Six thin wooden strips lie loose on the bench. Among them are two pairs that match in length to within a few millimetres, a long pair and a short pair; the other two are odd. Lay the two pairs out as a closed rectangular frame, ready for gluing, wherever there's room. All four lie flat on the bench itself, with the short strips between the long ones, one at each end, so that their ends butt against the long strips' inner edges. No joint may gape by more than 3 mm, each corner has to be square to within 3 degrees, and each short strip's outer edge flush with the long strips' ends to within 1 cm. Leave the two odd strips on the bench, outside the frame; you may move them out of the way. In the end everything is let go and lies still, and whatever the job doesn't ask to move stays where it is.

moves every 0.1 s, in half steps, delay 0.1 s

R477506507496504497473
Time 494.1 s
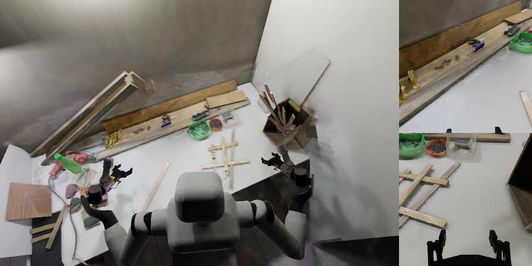C560 R599795376465560572590502543071e597765254 L383792361525558577595501468070e408775247

R456514514492508497473
R433516519492508497482
R428516522494508497500
R445510516
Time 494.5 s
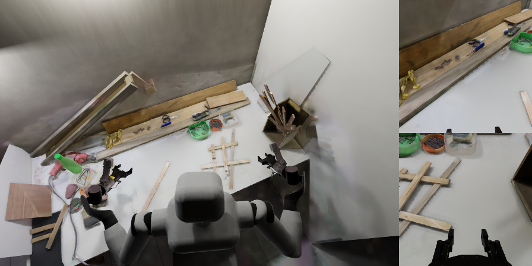C560 R589799379472565570593502536045e594768255 L383792361525558577595501468070e408775247

R447510517496504499500
R443518518494508497500
R449508515
R452510513498502500500
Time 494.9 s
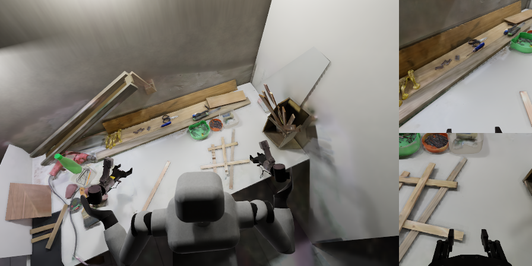C560 R578801382474567569594502533045e590773259 L383792361525558577595501468070e408775247

R447516517494506497500
R430516520494504499500
R434514523496504499500
R432518523496506499500
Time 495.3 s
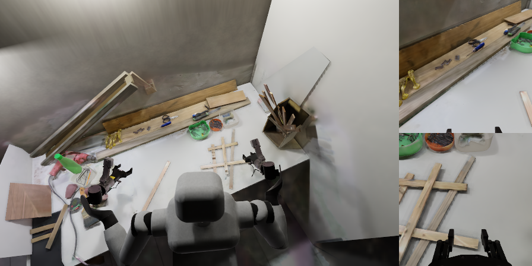C560 R570805384479571567596501529045e585777263 L383792361525558577595501468070e408775247

R428520522496506499500
R424520524494506499500
R453512516
R451512515496504501500
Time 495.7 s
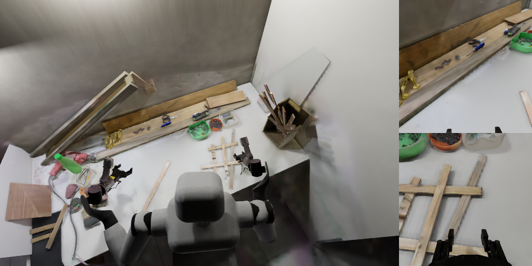C560 R556810388483574565597501525045e575783270 L383792361525558577595501468070e408775247

R449522517494508497500
R441520516494506501500
R450516513490508501500e557486551
R462514513488508496500e559486557
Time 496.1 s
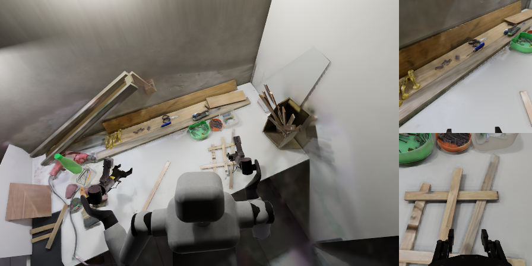C560 R548813391485575564598502519045e571785274 L383792361525558577595501468070e408775247

R468516512489508492500e535492555
R470516510491506493500e504498543
R474510510494504497500
R481506507
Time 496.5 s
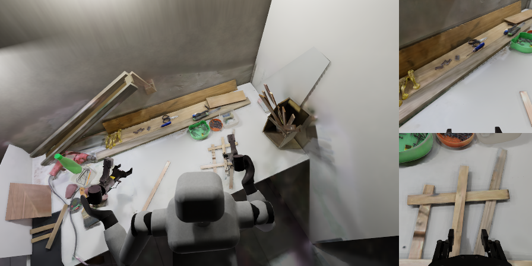C560 R541816393492580559599500513045e575784283 L383792361525558577595501468070e408775247

R483504506496504499500
R489506505494508499500
R487504506494506499500
R489504505494506499500e495500523
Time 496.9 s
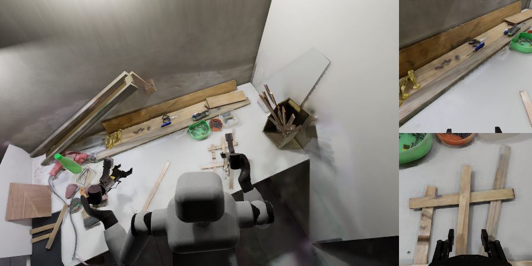C560 R539818393494582557600501510045e573784286 L383792361525558577595501468070e408775247

R489504505494506499500
R491504505494506499500
R490502503496504499500
R495498503
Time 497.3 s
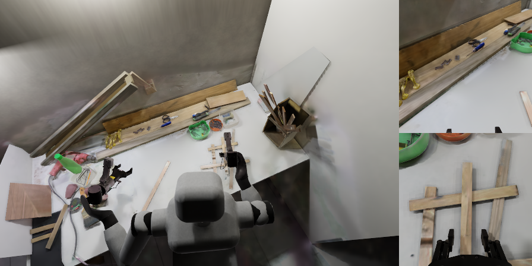C560 R538819394497585553600500505045e570785290 L383792361525558577595501468070e408775247

Re515496508
Re515496508
R504500503
hold
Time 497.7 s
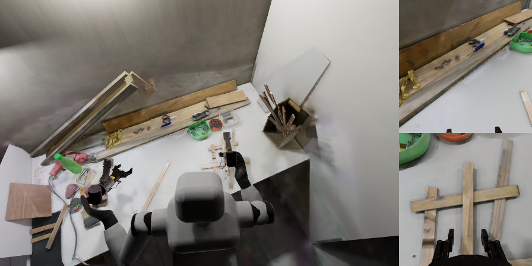C560 R537818394497585553600500505045e571784291 L383792361525558577595501468070e408775247

hold
hold
hold
hold
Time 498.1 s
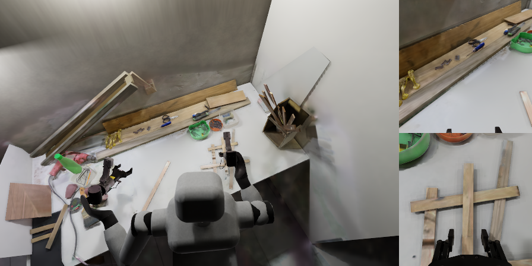C560 R537818394497585553600500505045e571784291 L383792361525558577595501468070e408775247

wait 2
R502512498
R502524498
R503530496498502500500
R501528494e541484510
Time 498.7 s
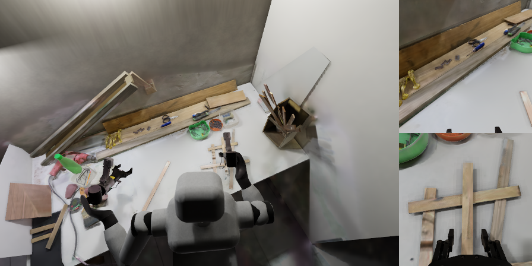C560 R537822394498585553600500504045e574783291 L383792361525558577595501468070e408775247

R501520496e549482513
R508514501
R502508500500498500485
R500506500500500500485
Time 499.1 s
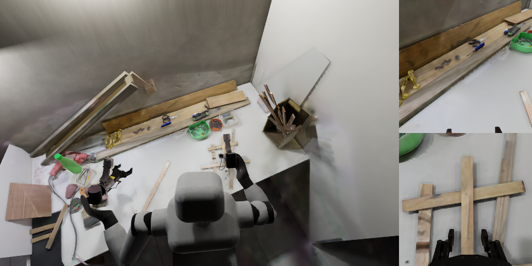C560 R537825394497585553600501504042e580781293 L383792361525558577595501468070e408775247

R502504500500500500470e525488512
R498504500500500500477e528484514
R504492501501500496486
R500484500500500498491
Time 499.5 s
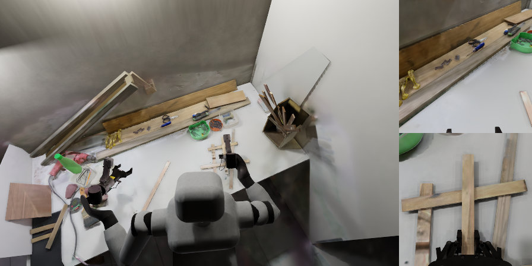C560 R538825394498585552600500504019e583779295 L383792361525558577595501468070e408775247

R503470508502498502491
R509462520502500502491e519486523
R518458527e526480532
R520456529
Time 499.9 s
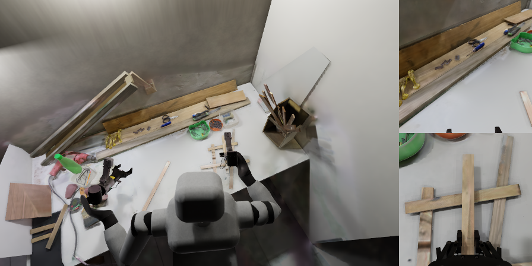C560 R539819396497585552600501504019e585778297 L383792361525558577595501468070e408775247

R514474518
R507488509
hold
hold
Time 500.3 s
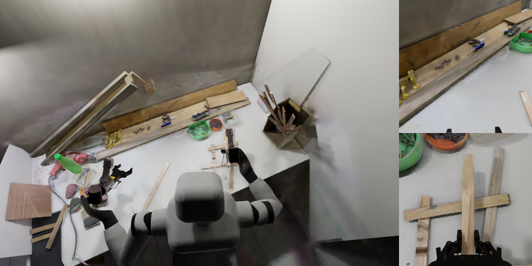C560 R541816398498585553600500504019e586776300 L383792361525558577595501468070e408775247

hold
R512498500500502500490 L510502503500504500473
R524500501500506500490 L519502507500510500473
R530502500500508500490 L527502508500512500482e473480490
R531504498500508500490e536478501 L527502510500512500500e468474485
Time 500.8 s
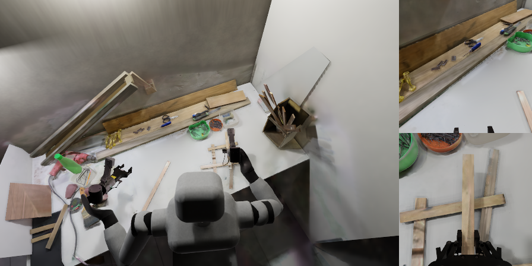C560 R544816399499585553600501501019e588775299 L386791363529557576593501464045e407774247

R529504498e542472506 L525510506498512502500
R526500502501502496490 L527508506498510500500
R518500503 L529506508500508500500
R518500503500504500490 L531502510500510500500e480484495
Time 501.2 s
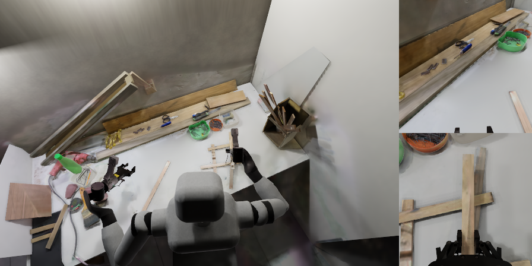C560 R549816399501585553600500498019e593772299 L391793363534559574591501458044e403772246

R522500503 L531502510500510500500e475480494
R522504501498504500490e523482505 L527508506500510502500
R520504501498504500490e525478506 L529508506500510502500
R520500505 L527504508500508500500
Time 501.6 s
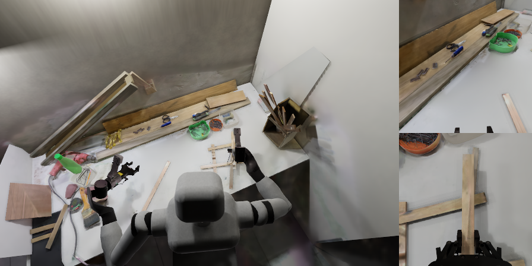C560 R553816399502585553600500495019e596770300 L397794365539558571587501451044e400769246

R516500504500502500490 L527502510500508500500
R516502504 L527502510500508500500e483488504
R517502506500504500490 L529502510500508502500e481488503
R520502505 L529506508500508502500
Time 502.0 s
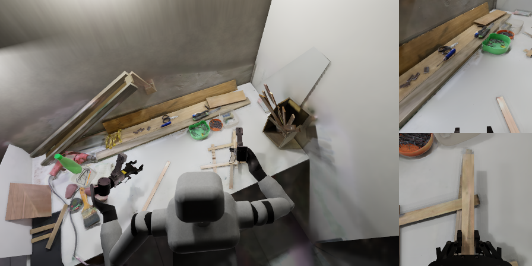C560 R556816400503585553600500494019e598769300 L403794367543558569585501447044e398769247

R519502507500504500490 L531506508500506500500
R519502507 L529504510500506500500
R517502506500504500490e514488504 L529504510500508500500
R519500507e514486504 L527502512500508500500
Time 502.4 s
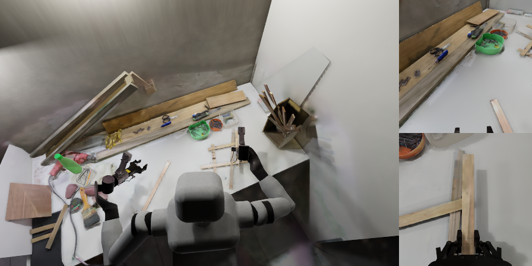C560 R559817401504585553600501491019e599768300 L409795369546558567582500443044e397769248

R512500504 L515502508
R510502503500502500490 L517502506500504502500
R511500508 L523504507
R515500510500504500490 L529502510500506500500
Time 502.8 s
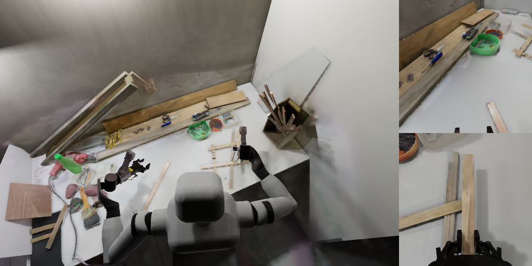C560 R561817402505585552600500490019e600766301 L412796370548559565581501441044e397769250

R515498510 L529504510500506500500
R513500508500504500490 L529504510502506500500
R513500510 L529504510502506500500
R515500510500504500490 L529502510500506500500e492500513
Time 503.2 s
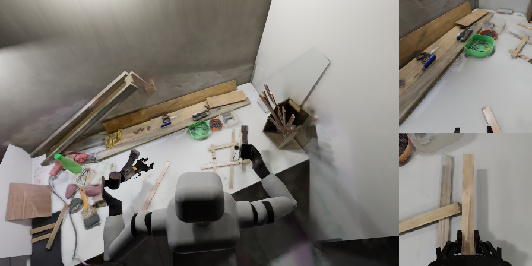C560 R564817404506585552599500488019e600766301 L419797372551558563578501437044e396770252

R515500510 L529502510500506500500
R515500510 L529504510500506500500
R514500512502504500490 L529504510500506500500
R514498512 L527504510500506500500
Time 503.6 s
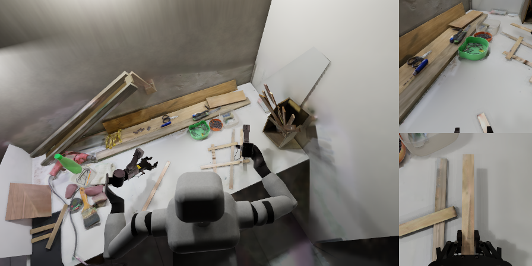C560 R567817406507585552599500486019e600766302 L424798374553558562575501434044e396770255

R510500512 L527504510500506500500
R510500512500502500490 L527504510500506502500
R512500512500504500490 L527504510500506502500
R510500512 L527504512500506500500
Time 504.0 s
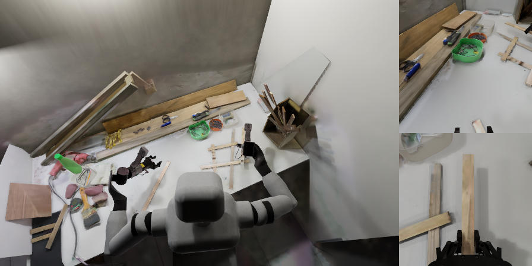C560 R570817408508585552599500484019e600765303 L430798376556559559572501431044e396771258

R508500511 L523504509
R507500511500504500490 L523504509500504500500
R508500513 L527504510500506500500
R504500513e502492512 L529504510
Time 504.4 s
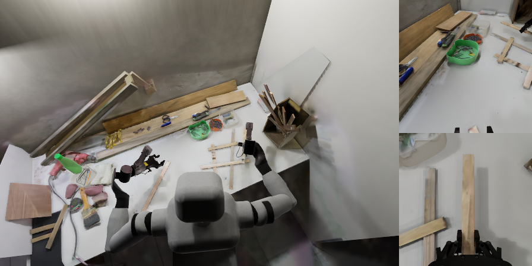C560 R572818410509585552598500482019e600765304 L434799377558559557570501429044e396772261

R506500513500502500490e503492510 L531504510500506500500
R508500511 L531504510500506500500
R508502511500504500490 L529504510500506500500
R506502513 L529504510500506500500
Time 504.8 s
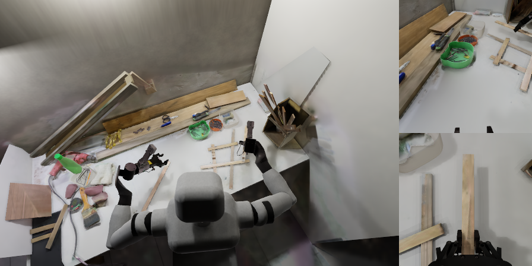C560 R573817412510585552598500481019e600764306 L440800379560559555567501426044e396773264

R503502508 L519504507
R501502508500502500490 L521504507
R501504510 L525506510500504500500
R504502513500504500490 L531504510500506500500
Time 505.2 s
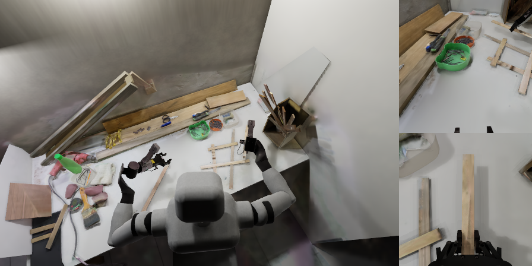C560 R575818414511585552598500479019e599764308 L445801381561559553565501424044e397774268

R504502513 L529502510500506502500
R502502512 L531504510500506500500
R502502512500502500490 L529504510500506500500
R502502512 L527504510
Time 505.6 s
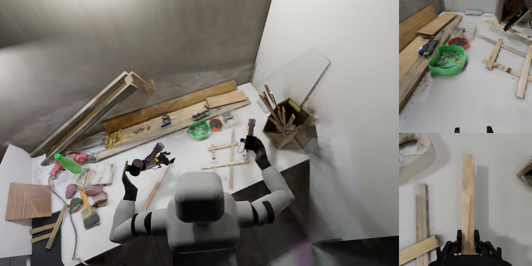C560 R576818417512585551597500477019e598764309 L450802382563559550562501422044e398774271

R502504512500504500490 L527502510500506500500
R502504512 L529504510500506502500
R501504510 L531504510500506502500
R500502512500502500490 L531504510498506500500
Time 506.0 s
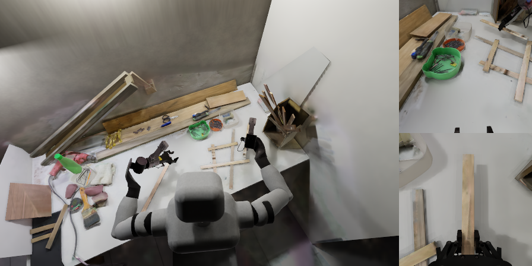C560 R577818419514585551597500475019e596764312 L456803384564560548559501419044e399775276

R500504512500504500490 L529504510498506500500
R500504512 L529504510
R501504508 L525504508500504500500
R501504510500502502490 L523504507500504502500
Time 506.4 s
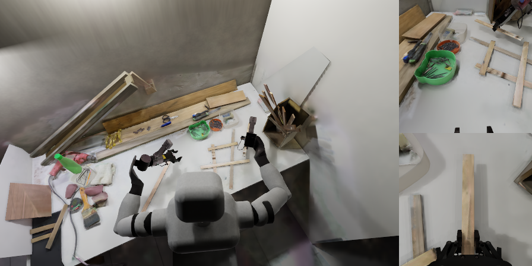C560 R578819421515585551596500473019e595764313 L462804386566561545556500417044e401776280

R501504510500504502490 L525504510500506502500
R498504512500504500490 L531504508500506500500
R500504512500504500490 L531504510500506500500
R501504510 L531504510500506500500
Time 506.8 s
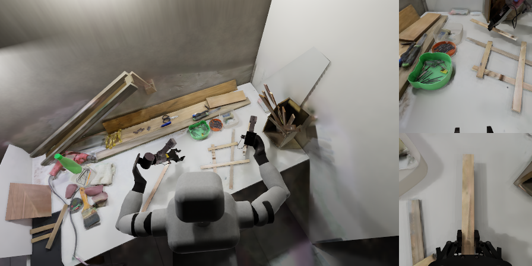C560 R579819423515585550595500470019e594764315 L466805387566561543554501416044e402776283

R501504510500504500490 L531502510500506502500
R497504508 L520502505
R497506506500502500490 L520502505500504500500
R499506508500504500490 L523504507500506500500
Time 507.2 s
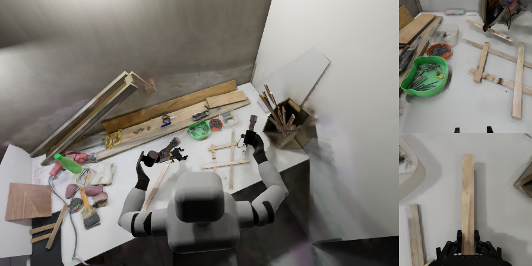C560 R579820425517585550595500468019e592764317 L471806389567562540551501414044e404777288

R499508508500504500490 L531504508500508500500
R497508508500504500490 L531504510500506502500
R499508508500506500490 L531504510500506502500
R497506508 L527502508
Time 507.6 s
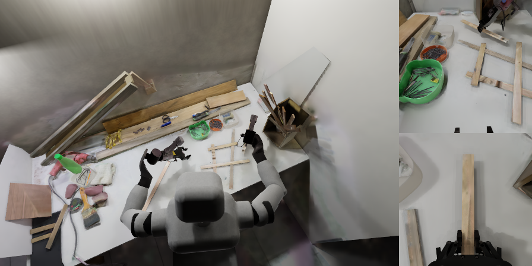C560 R580821426518585549594500465019e591765318 L476807391568563537547501412044e406777291

R497506506 L527502508498506500500
R497508504 L529504508498508500500
R497510504500502500490 L529504510500508502500
R495512503 L529504510500506502500
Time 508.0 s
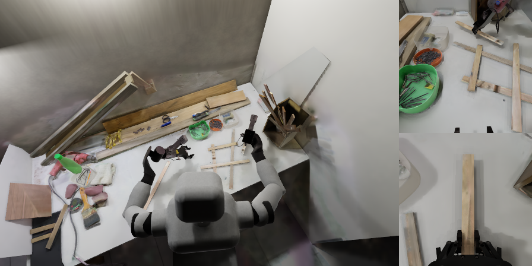C560 R580823427519585549593500463019e589765319 L481808392570563534544500410044e409777295

R496510501 L531504510500506500500
R496508501 L523502507
R498508502 L522502505500506502500
R496508501 L525504508500506502500
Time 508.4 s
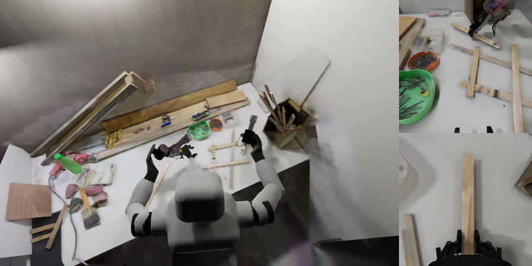C560 R580824428520585549593500462019e589765319 L486809394570564531540500409044e412777300

R496508499 L531504510500508502500
R496508499 L531504508500508502500
R496510499 L529502508500506500500
R496510499 L529504508500506500500
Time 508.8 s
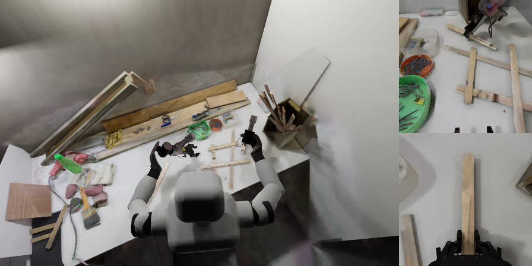C560 R580825428520585549593500462019e589765319 L492810396571565528536500407044e415775305

R496510499 L529506508500508502500
R496510499 L531504508500508502500
R496508499 L531504510500508502500
R496508499 L525502508500506500500
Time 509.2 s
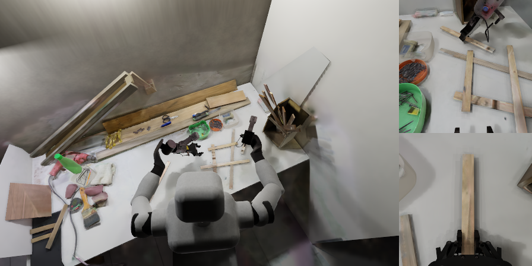C560 R580827428520585549593500462019e588765319 L497811397572566524531500405044e418774309

R496506499 L523502507500506500500
R496504499 L525504508500506502500
R496504499 L531504508500506502500
R496504499 L531504508500506502500
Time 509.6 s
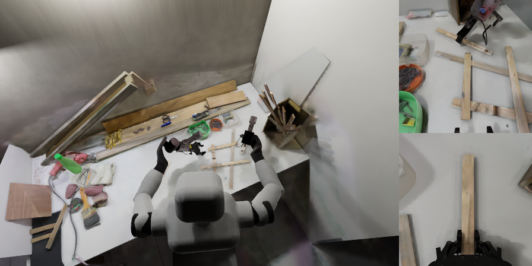C560 R580827428520585549593500462019e588765319 L501812399572566521528500404044e421773312

R496504499 L529506508500506502500
R498504500 L529504510500508502500
R498504498 L531504508500508502500e514482528
L527504510
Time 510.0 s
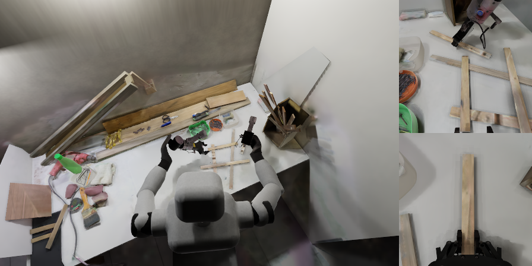C560 R580828428519585549593500463019e588765319 L507813400572567518524500403044e425771316

L525506510
L529506508500502502500
L531504508
L531504510501500504500
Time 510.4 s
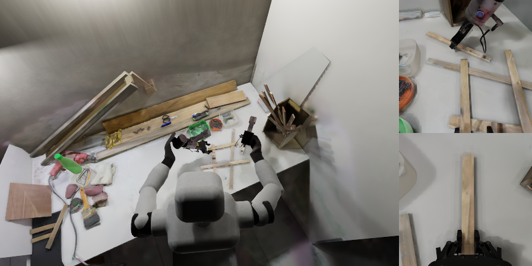C560 R580828428519585549593500463019e588765319 L512815402572568516522500402044e429769320

L529504510
L531504508500502502500e519482521
L519504507e509484520
L517504508499500504500
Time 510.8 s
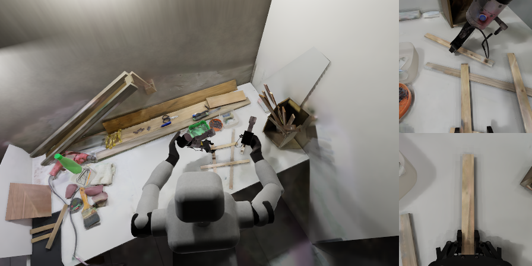C560 R580828428519585549593500463019e588765319 L518816404570569516522500402044e434767323

L519504509
L525502508499500504500
L519502507
L520502505
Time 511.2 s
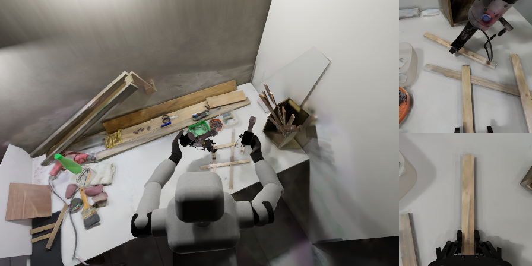C560 R580828428519585549593500463019e588765319 L522816405569571516522500403044e437765326

L515504506500500502500
L515502506499502504500e508482517
L515500506e506480517
L511500506
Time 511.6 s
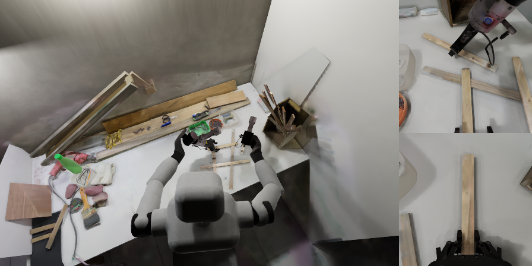C560 R580828428519585549593500463019e588765319 L525817406568572515522500402044e439763328

L512502504
L512500504500500502500
L512500504
L510502503501500504500
